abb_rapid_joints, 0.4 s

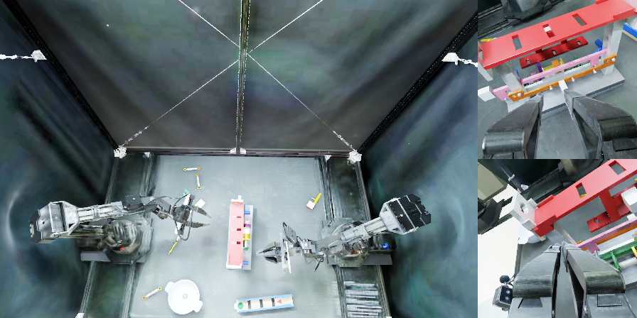R joints 19 -15 61 29 -37 9, -78 -81 187, -5 97 -23, 88 -7 -47, 0. L joints 25 -24 58 80 -33 -47, 42 114 193, -17 -91 -38, -93 28 -25, 20. Camera -219 19 1244, 45 -2 -89, 1 -100 2
T_ROB_R: MoveAbsJ [19.0,-15.4,60.8,29.5,-36.7,8.6], vmax, fine, tool0;
T_ROB_R: g_MoveTo 0.0;
T_ROB_L: MoveAbsJ [24.9,-24.3,57.8,79.9,-33.2,-47.0], vmax, fine, tool0;
T_ROB_L: g_MoveTo 19.7;

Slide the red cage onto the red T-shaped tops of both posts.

T_ROB_R: MoveAbsJ [20.0,-12.4,58.2,29.2,-36.6,11.4], vmax, fine, tool0;
T_ROB_L: g_MoveTo 19.2;
